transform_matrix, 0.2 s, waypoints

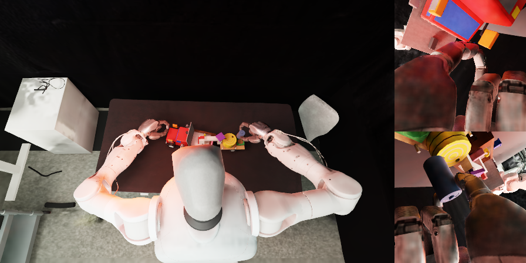R 412 -242 162, 10 56 -82, -100 7 -8, 31, tips -53 -73 197, -51 -114 199, -28 -77 96, -8 -81 90, 9 -89 81. L 475 162 128, 8 -78 -62, 99 -3 17, 0, tips -44 90 187, -45 96 188, -29 79 95, -10 81 92, 9 88 82. Camera -14 21 1248, 38 -2 -92, -5 -100 0
right matrix: -0.012 -0.995 0.099 0.412 -0.823 0.066 0.564 -0.242 -0.568 -0.075 -0.820 0.162; gripper: 0.031; thumb: -0.053 -0.073 0.197; index: -0.051 -0.114 0.199; middle: -0.028 -0.077 0.096; ring: -0.008 -0.081 0.090; little: 0.009 -0.089 0.081
left matrix: 0.149 0.985 0.081 0.475 0.624 -0.030 -0.781 0.162 -0.767 0.167 -0.619 0.128; gripper: 0.000; thumb: -0.044 0.090 0.187; index: -0.045 0.096 0.188; middle: -0.029 0.079 0.095; ring: -0.010 0.081 0.092; little: 0.009 0.088 0.082

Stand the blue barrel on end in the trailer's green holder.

right matrix: -0.034 -0.999 0.032 0.404 -0.862 0.046 0.505 -0.253 -0.506 -0.010 -0.863 0.134; gripper: 0.019
left matrix: 0.151 0.985 0.080 0.475 0.623 -0.032 -0.781 0.162 -0.767 0.168 -0.619 0.128
